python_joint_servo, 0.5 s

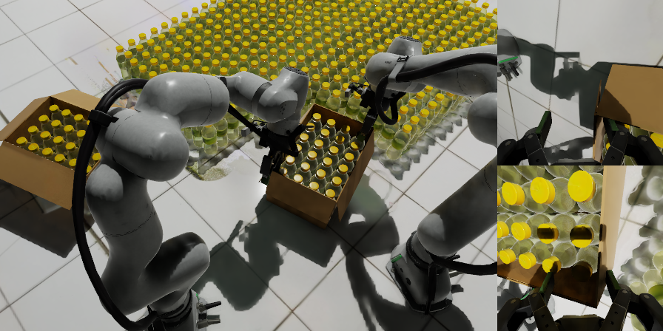R joints 23 -4 -22 -137 16 117 -57, 415 -318 177, -26 26 -93, 72 -59 -36, 80. L joints 20 20 -71 -119 10 100 -105, 289 41 199, -37 23 -90, 68 -60 -43, 79. Camera -321 247 1191, 55 -12 -82, -19 -98 2
right.servo_j([0.399, -0.065, -0.384, -2.385, 0.281, 2.043, -0.989])
right.gripper.move(0.080)
left.servo_j([0.353, 0.348, -1.243, -2.070, 0.173, 1.745, -1.838])
left.gripper.move(0.079)

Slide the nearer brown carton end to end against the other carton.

right.servo_j([0.415, -0.109, -0.360, -2.440, 0.298, 2.021, -0.933])
left.servo_j([0.381, 0.317, -1.218, -2.074, 0.212, 1.720, -1.790])
left.gripper.move(0.080)
